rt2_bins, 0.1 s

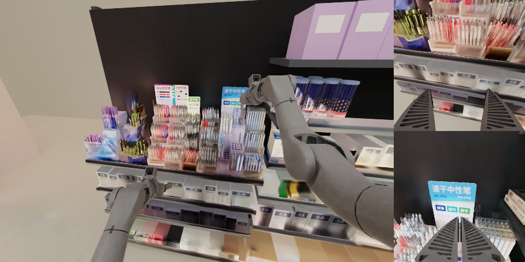R 791 -251 433, 92 0 -38, 0 -100 0, 4. L 533 221 44, 77 -1 -64, -1 -100 0, 119. Base. Camera -108 23 678, 90 -1 -44, -1 -100 -1

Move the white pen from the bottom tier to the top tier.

0 128 128 127 128 128 128 255 128 128 128 128 128 128 2 128 128 128
